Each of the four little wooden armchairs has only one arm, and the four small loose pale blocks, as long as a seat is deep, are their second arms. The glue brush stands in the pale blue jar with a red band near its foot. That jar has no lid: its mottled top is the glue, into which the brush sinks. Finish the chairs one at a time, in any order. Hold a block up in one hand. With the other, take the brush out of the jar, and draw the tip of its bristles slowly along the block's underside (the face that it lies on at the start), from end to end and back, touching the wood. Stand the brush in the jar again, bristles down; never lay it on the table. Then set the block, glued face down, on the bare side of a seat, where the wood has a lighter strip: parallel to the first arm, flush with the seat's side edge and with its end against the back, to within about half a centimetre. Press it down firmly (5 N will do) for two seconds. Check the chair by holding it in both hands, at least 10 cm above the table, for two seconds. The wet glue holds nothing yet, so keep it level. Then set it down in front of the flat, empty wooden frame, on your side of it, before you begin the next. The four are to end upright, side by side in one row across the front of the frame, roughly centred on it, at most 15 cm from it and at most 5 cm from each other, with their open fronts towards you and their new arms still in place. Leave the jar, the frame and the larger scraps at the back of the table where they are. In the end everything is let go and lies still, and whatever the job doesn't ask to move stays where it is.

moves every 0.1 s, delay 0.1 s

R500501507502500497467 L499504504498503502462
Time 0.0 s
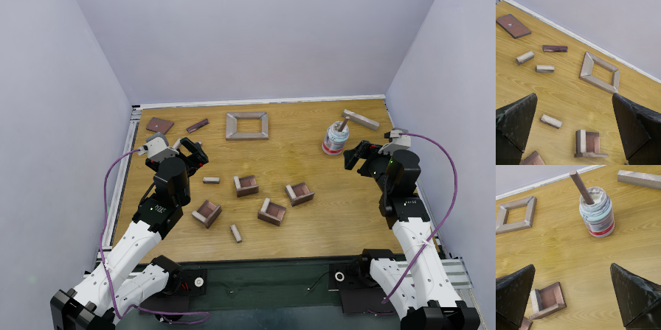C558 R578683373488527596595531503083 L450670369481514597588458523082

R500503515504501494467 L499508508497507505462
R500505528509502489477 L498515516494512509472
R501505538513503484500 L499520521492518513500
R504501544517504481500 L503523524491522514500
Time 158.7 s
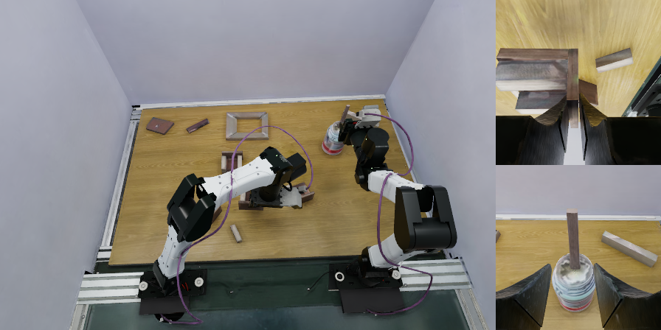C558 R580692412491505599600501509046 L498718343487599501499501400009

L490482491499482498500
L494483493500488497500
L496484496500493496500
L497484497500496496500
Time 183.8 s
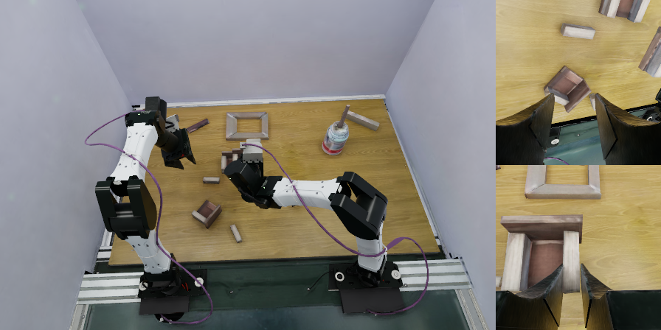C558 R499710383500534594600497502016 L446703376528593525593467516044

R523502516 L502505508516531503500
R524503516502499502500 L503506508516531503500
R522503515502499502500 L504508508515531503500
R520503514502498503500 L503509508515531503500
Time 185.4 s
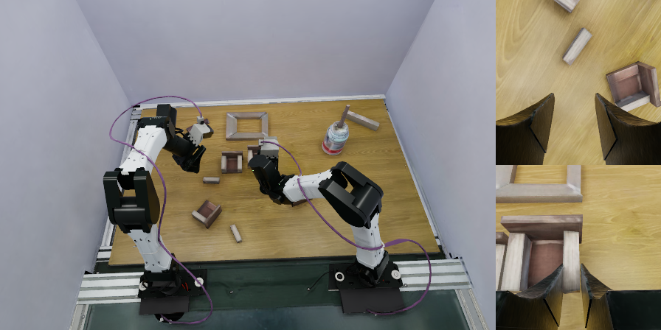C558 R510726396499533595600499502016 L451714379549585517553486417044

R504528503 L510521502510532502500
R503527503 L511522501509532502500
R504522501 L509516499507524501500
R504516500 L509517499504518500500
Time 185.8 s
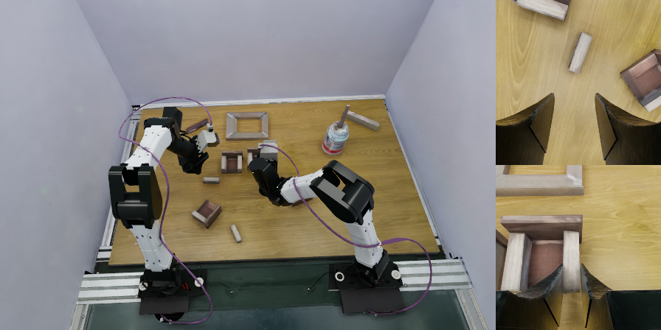C558 R510732398499533594600499502016 L453718381551585511529496404044

R504511500 L509516498502512500500
R504509500 L509517498501509500500
R505511499 L510518499500507500500
R505513499 L509517500501506500500
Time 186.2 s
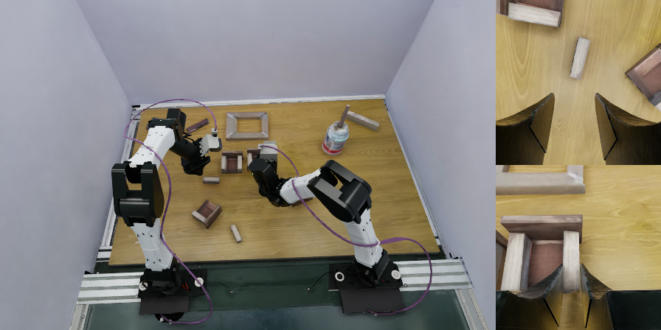C558 R510733398498532595600500502016 L455721381552585508519498402044

R505513499 L509516502501505500500
R506513499 L508516502501505500500
R506512499 L507514502501505500500
R505511499 L505513501501504500500
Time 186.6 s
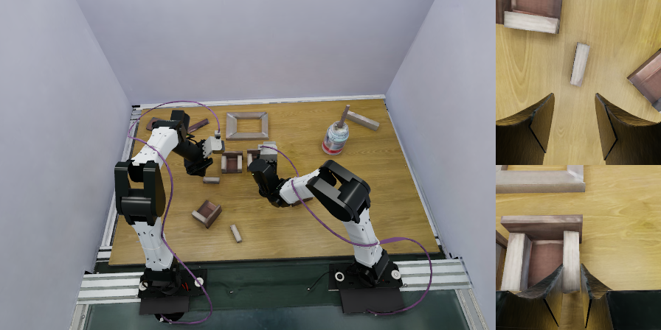C558 R510734398499532595600500502016 L456723381552585507516499401044

R505511499 L504510500501504500500
R505511498 L503509499500503500500
R505510498 L503508499500503500500
R505510498 L503508499
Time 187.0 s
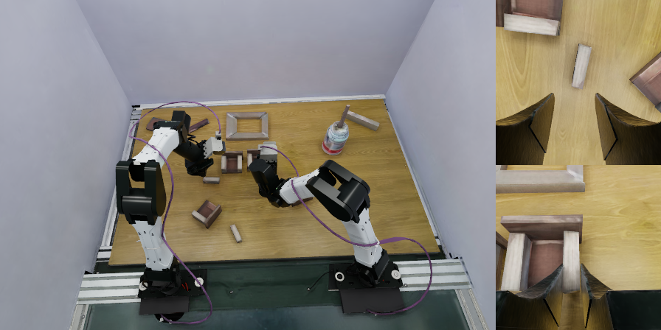C558 R510735398499532595600500502016 L457724382552585507515499401044

R505509498 L503508499
R505509498 L503508499
R505510498 L503508499
R505510498 L503508499
R505510498 L502506498
R505510498 L501503499
R505510498
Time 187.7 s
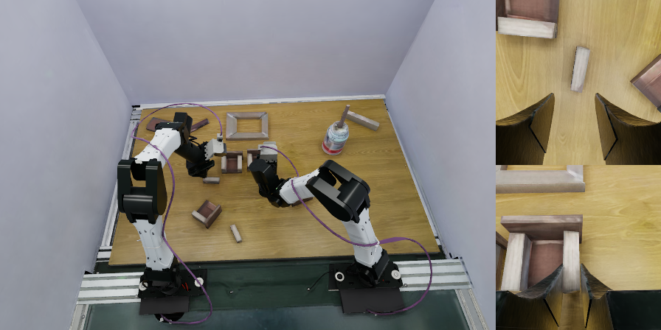C558 R510734398498532595600500502016 L457726381552585506513499401044

R505509498
R505507498
R503503499
R502503499
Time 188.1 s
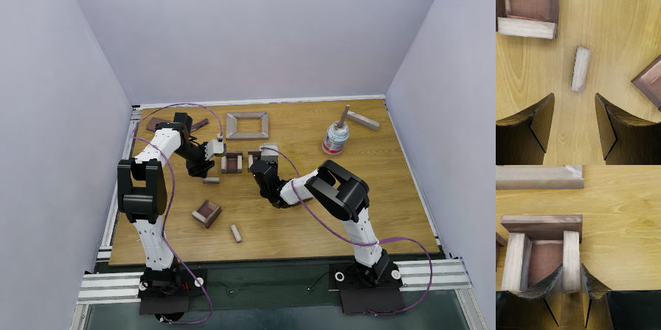C558 R511736398498532595600500502016 L457726381552585506513499401044

R502503499
R502503499
R502503499
R502503499
R502503499
R502503499
R502503499
R502503499
R502503499
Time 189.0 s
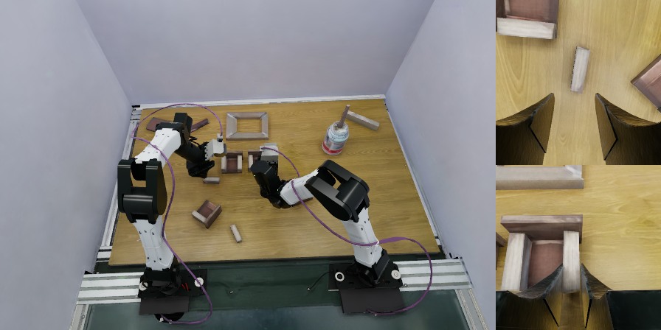C558 R511736398498532595600500502016 L457726381552585506513499401044

R502504499
R502505499
R501505499
R501504499
R501504499499500499514
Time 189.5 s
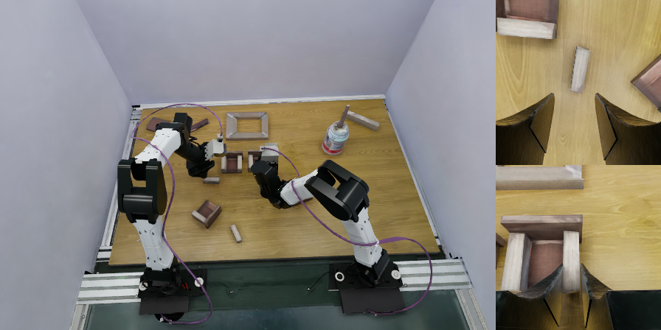C558 R511736398498532595600500502016 L457726381552585506513499401044

R502504499499500499514
R501504499499500499512
R501503499
R500502499
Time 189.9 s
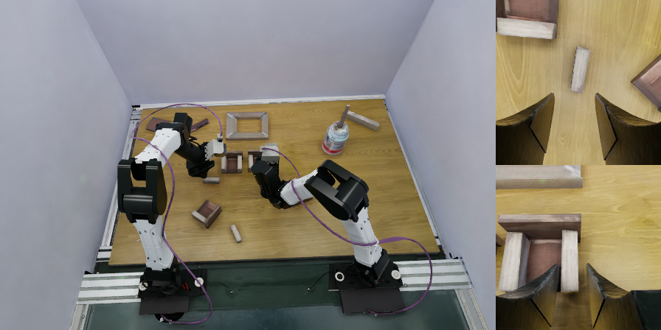C558 R511737398498532595600500502029 L457726381552585506513499401044

R500502499
R500502499
R500502499
R500502499
R500491494499500499505
R500480490499500499505
R499460482
R498441474
R507426477503500502500
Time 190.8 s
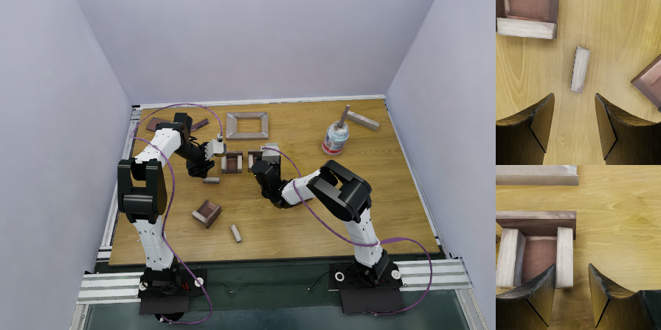C558 R512736397499534594600497502034 L457726381552585506513499401044

R517422481505500503500
R534443492505501501500
R543463501504501499500
R546477508504501498500
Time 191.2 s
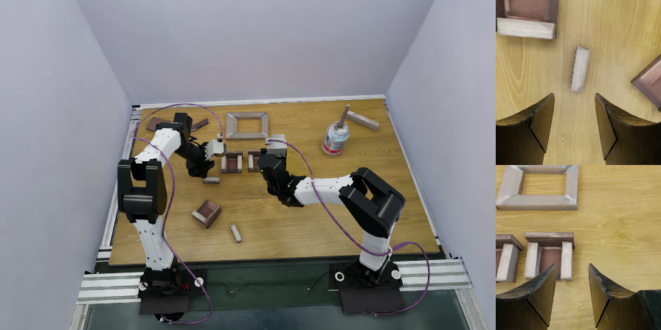C558 R516714392496529595600501504034 L457726381552585506513499401044

R544479511505499499500
R537471512507497502500
R532464513509495504500
R531461514510495504500
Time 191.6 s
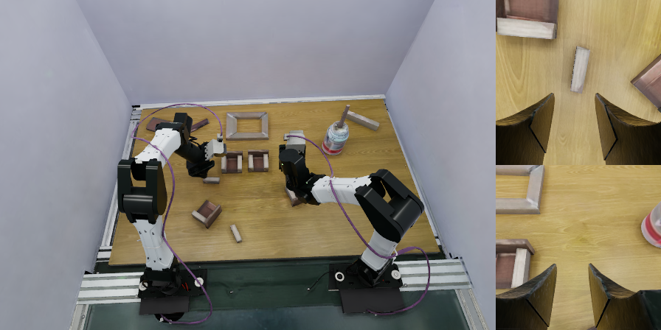C558 R531715395501531595600495501034 L457726381552585506513499401044

R531462513511494504500
R531465512510494503500
R531465513510494503500
R531464513511494503500
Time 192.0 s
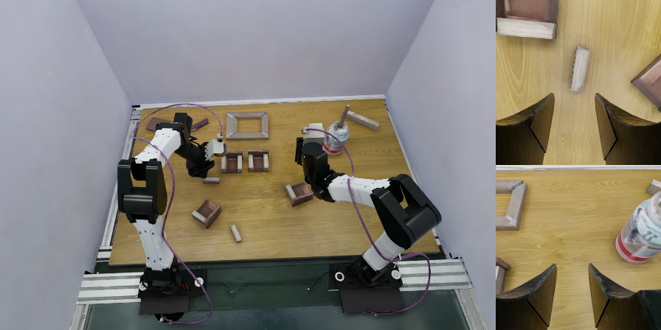C558 R547709400500526597600496501034 L457726381552585506513499401044

R529464513511493503500
R530465512511493503500
R530464512511493503500
R529463512511493502500
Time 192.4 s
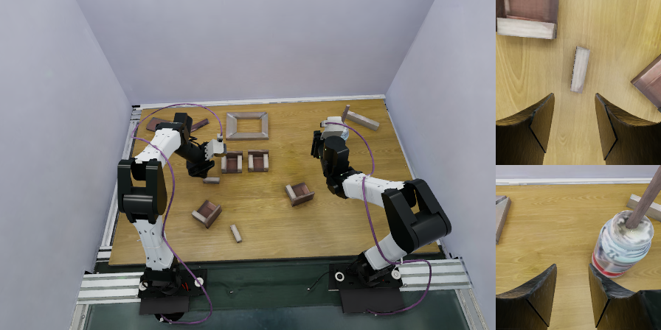C558 R560704405499521598600497501034 L457726381552585506513499401044

R527464511511492502500
R523465510511492502500
R517466509510492502500
R512466508510493501500
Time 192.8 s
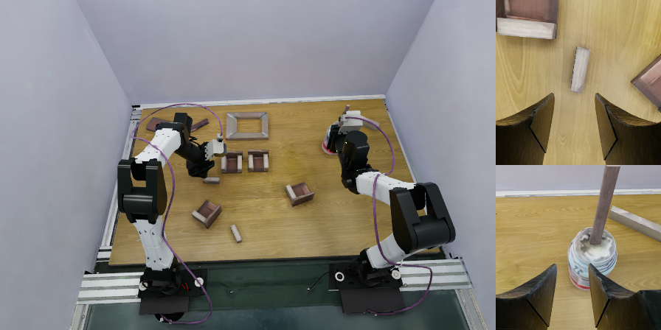C558 R571701408499518598600498502034 L457726381552585506513499401044

R507466507510493501500
R504464507511494501500
R503463508511495501500
R502463508511496501500
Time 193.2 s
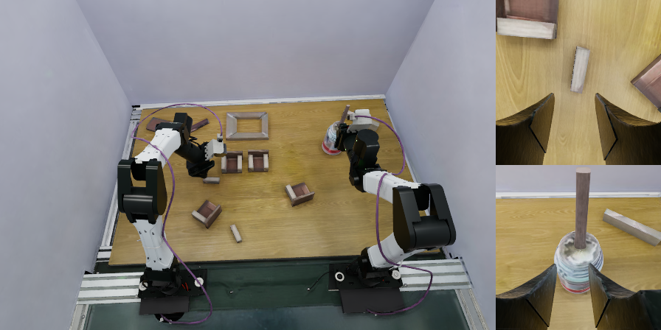C558 R578701410495517598600499505034 L457726381552585506513499401044

R502463508511496501500
R503463508511497501500
R503463509511497501500
R502464509511497500500
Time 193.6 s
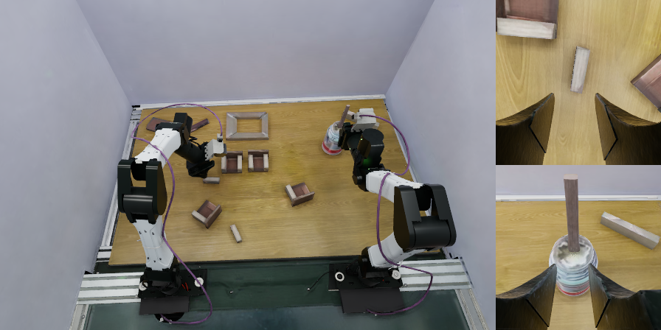C558 R580700410494516599600500506034 L457726381552585506513499401044

R499465508510497500500
R497467507509497500500
R496469507509497500500
R496470506509498500500
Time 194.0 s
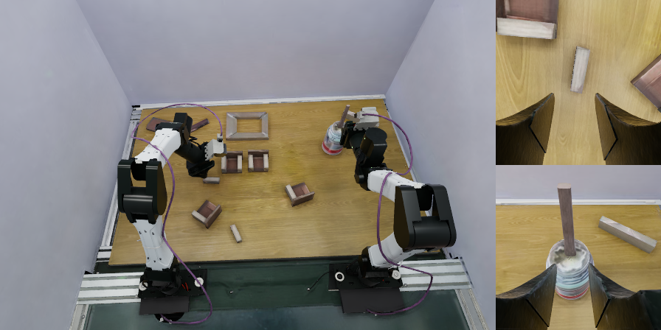C558 R581698411493514599600500507034 L457726381552585506513499401044

R497471506508498500500
R497471506508498500500
R496471506508498500500
R496471506508498501500
R497471506508498501500
R497471506508498501500
R497471506508498501500
R497471506508499501500
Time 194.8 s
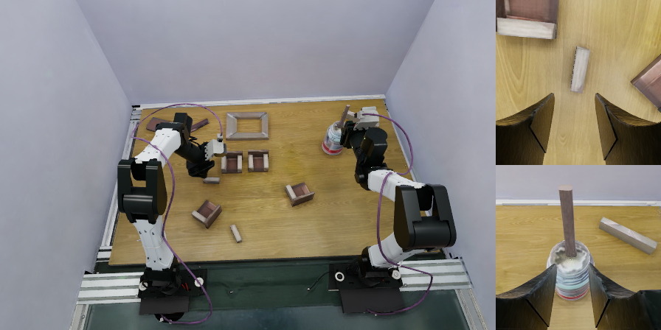C558 R581698411493514599600500507034 L457726381552585506513499401044

R496472506508499500500
R497474505508499500500
R497478503506499500500
R497480502506499500500
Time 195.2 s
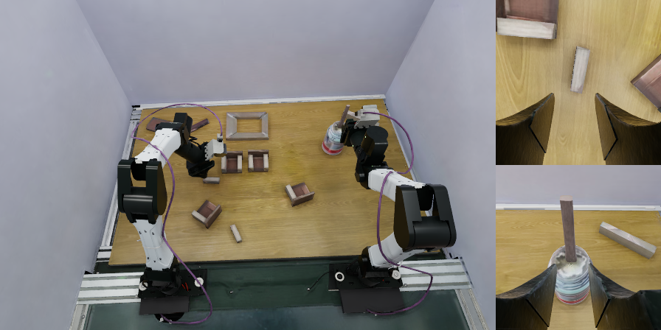C558 R581696412493512599600499508034 L457726381552585506513499401044

R497480502506499500500
R497480502506499500500
R497480502506499500500
R497480502506499500500
R497480502506499500500
R497481502505499500500
R497483502505499501500
R497487501503499501500
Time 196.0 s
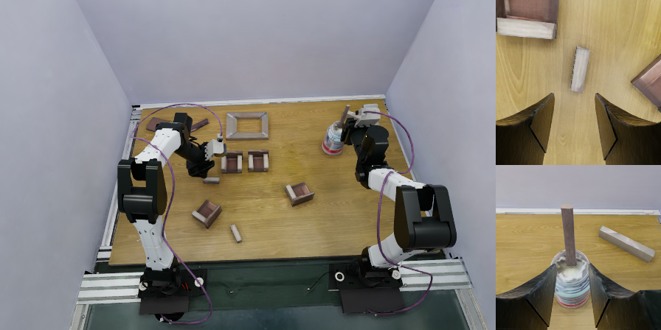C558 R581693412492509599600499508034 L457726381552585506513499401044

R497494500
R498497500
R498497500
R497502504501499500512 L502504499500503500500
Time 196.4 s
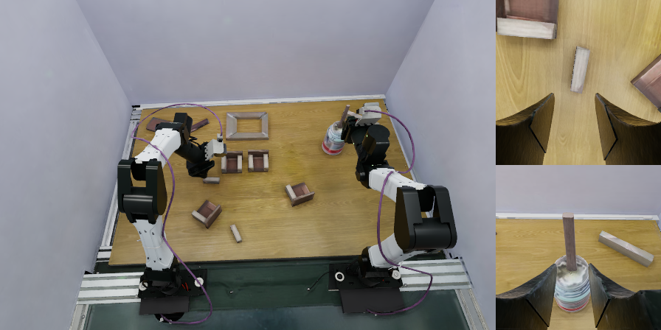C558 R581692413492507599600499508034 L457726381552585506513499401044

R497507508500499500512 L504509498500506500500
R497516515500499500509 L507519496500511500500
R497526521 L509526495500513500500
R497528518 L509527494499512500500
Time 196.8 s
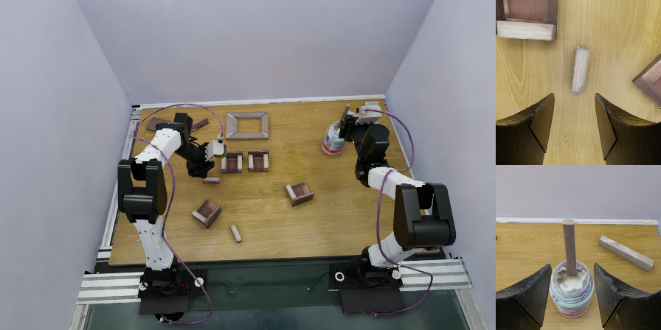C558 R581692415492505600600499508046 L458727381552585505508501400044

R496523517 L509529496498509500500
R496513516 L507526498498506500500
R496508518 L507524500499504499500
R496512516 L507523499499503499500
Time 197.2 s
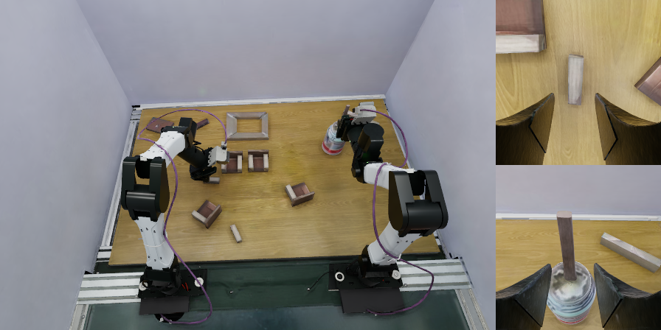C558 R581697420492506599600499508046 L460732380552585501500500400044

R496514512 L506521499499503499500
R496514510 L506520500
R495513510 L506519500
R495512511 L506520499
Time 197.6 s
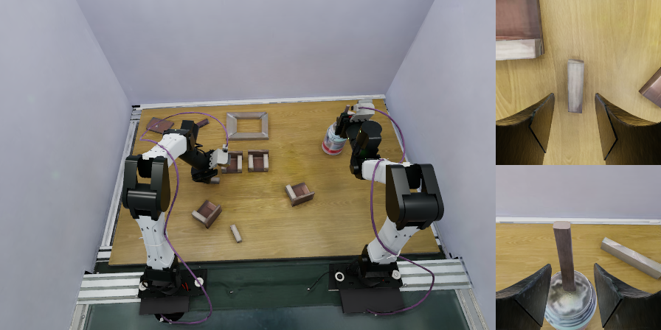C558 R581698423492505600600499508046 L460735380553585501499501400044

R496513511 L506520498497501500500
R497513508 L505517498497501500500
R497513505 L504515498497501500500
R496513502 L503513497
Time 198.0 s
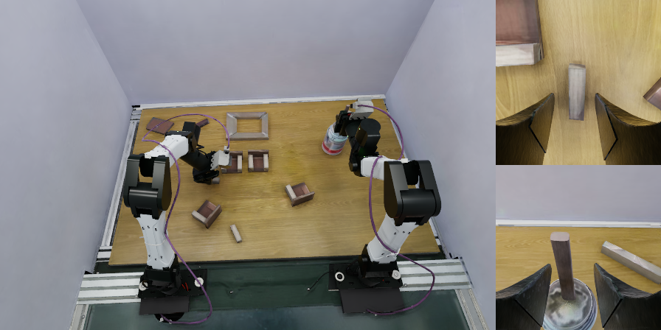C558 R580698426492505600600499508046 L461737380553585501498502400044

R496512502 L503512497
R496512502 L503512497497501500500
R496513502 L503512497497501500500
R496513502 L503512496497501500500
R496513502 L503512497497501500500
R496513502 L503512496497501500500
R497513502 L503511496497501500500
R498511501 L503512496497501500500
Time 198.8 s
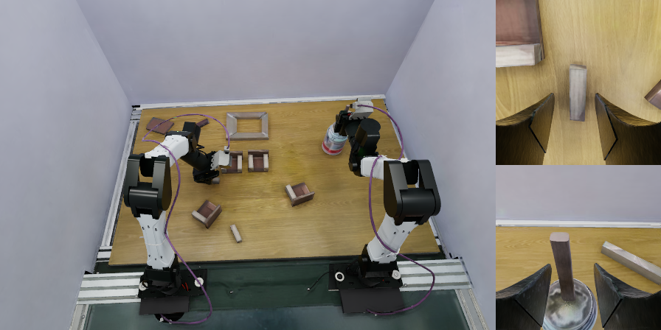C558 R580699426492505600600499508046 L461737381553585501498502400044

R497507500 L503511497497501500500
R497503500 L503511497497501500500
R497503500 L502511497497501500500
R498503500 L503511497497501500500
R498503500 L502511497497501500500
R497502500 L502511497497500500500
R498503500 L502511497497501500500
R498503500 L503511497497501500500
R498503500 L503511497497501500500
R498503500 L502511497497500500500
R498502500 L502511497497500500500
R498502500 L502511497497501500500
R498503500 L502511496497501500500
R498503500 L502511496497501500500
R498502500 L502511496497501500500
R498503500 L502511496497501500500
R499502500 L502511497497501500500
R499502500 L502511497497501500500
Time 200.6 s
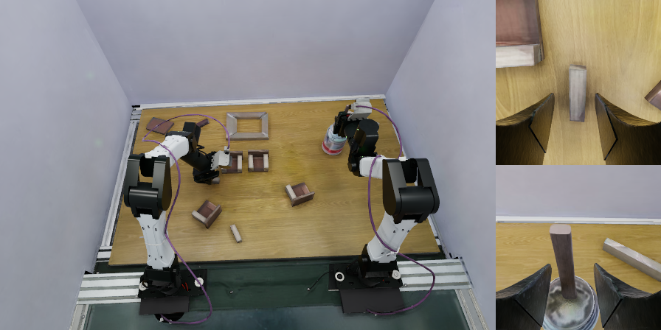C558 R580701427492506599600499508046 L461738381553585501498502400044

R499502500 L502511497497501500500
R499502500 L502511497497500500500
R499502500 L502511497497501500500
R499502500 L502510497497500500500
R499502500 L502508497
R499502500 L502507498
R500502500 L502507498
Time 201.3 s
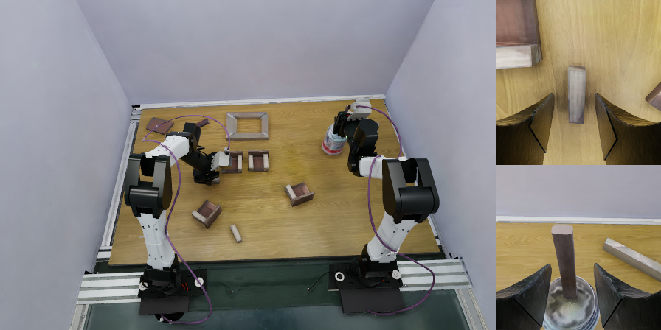C558 R580701427491506599600499509046 L461739380553585500498501400044

L502507498
L503507498
L502507498
L502506498
L502504498
L502504499
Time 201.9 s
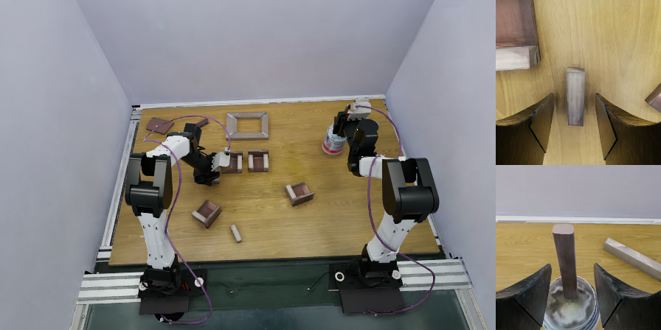C558 R580701427491507599600499509046 L462739380553585499498501400044

L502504498
L502504498
L501504499
L501504499
L501504498
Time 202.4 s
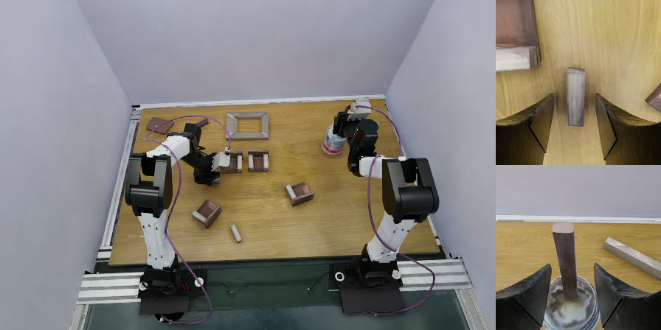C558 R580701427491507599600499509046 L462739380553585499498501400044

L501504498
L501504498
L501504498
L501504498
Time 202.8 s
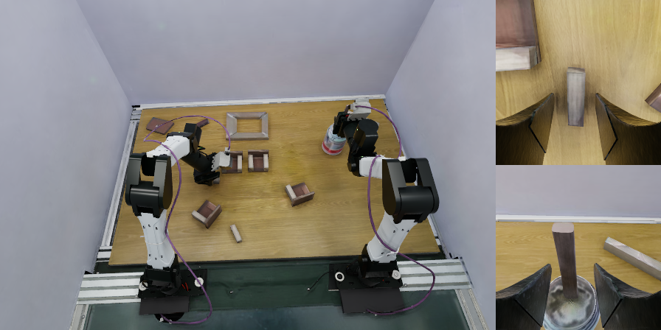C558 R580701427491507599600499509046 L462739380553585499498501400044

L501504498
L501503499
L501502499
hold
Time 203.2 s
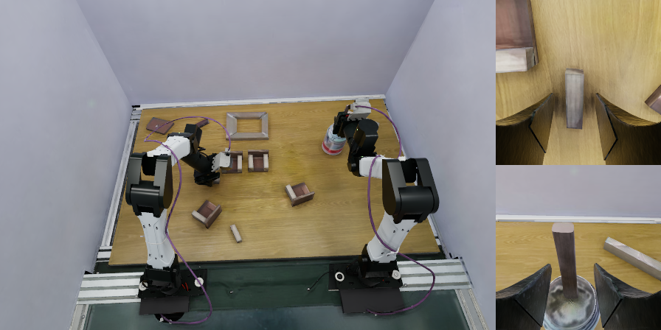C558 R580701427491507599600499509046 L462740380553585498498500400044

hold
hold
R500500500500500500460 L500500500500500500460
R500500500500500500460 L500500500500500500460
R500500500500500500466 L500500500500500500469
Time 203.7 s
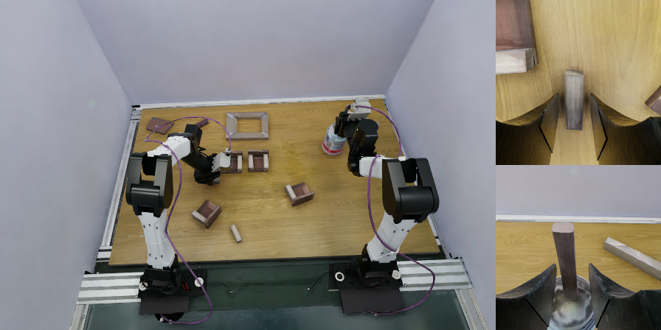C558 R579701427491507599600499509026 L462740380553585498498500400024

R500501500500501500484 L500500500500500500484
R500500500500501500484 L500499500500500500484
R501500500500501500484 L500500500500500500484
R500487498 L496487500
R499474497501501501490 L492474501
R499450496 L487451502
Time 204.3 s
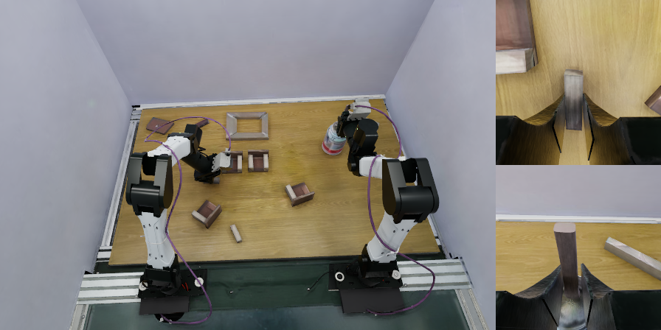C558 R579701427491508599600500509017 L462740379553585498498499400017

R498427494503500501490 L483429505501500498490
R499406495505501501490 L491417509505497491490
R499425495505501501490 L494432504504497491490
R499435493 L504435500504496486490
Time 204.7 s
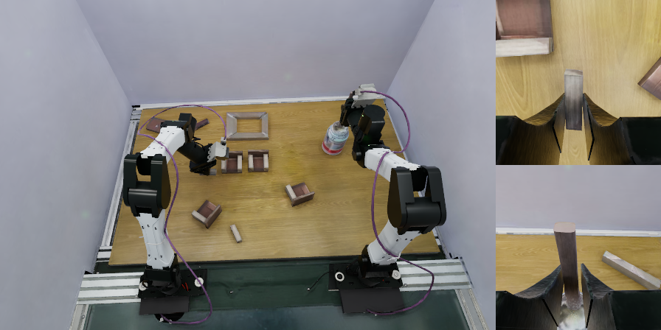C558 R579683427491505599600499509017 L460727383555583500499500400017

R500457493496500502490 L512448500504496485490
R501456494495500503490 L516453504505495483490
R501446493498500504490 L517454506506494482490
R499454491500500504490 L513459507506494485490
